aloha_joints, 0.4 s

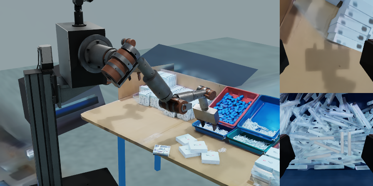R joints -51 89 86 -47 9 62 -10, 784 -175 43, 38 15 -91, 39 -92 1, 71. L joints -113 -106 74 -120 24 120 -26, 569 459 192, 26 2 -96, 64 -75 16, 72. Torso joints 581. Base. Camera -327 -1639 910, 38 86 -34, 91 -41 0
[-1.971, -1.854, 1.292, -2.093, 0.416, 2.102, -0.459, 1.00, -0.883, 1.549, 1.502, -0.824, 0.150, 1.088, -0.169, 0.99, 0.581, 0.000, 0.000, 0.000]

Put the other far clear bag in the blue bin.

[-1.971, -1.854, 1.292, -2.093, 0.416, 2.102, -0.459, 0.99, -0.886, 1.549, 1.502, -0.842, 0.150, 1.103, -0.163, 0.98, 0.581, 0.000, 0.000, 0.000]
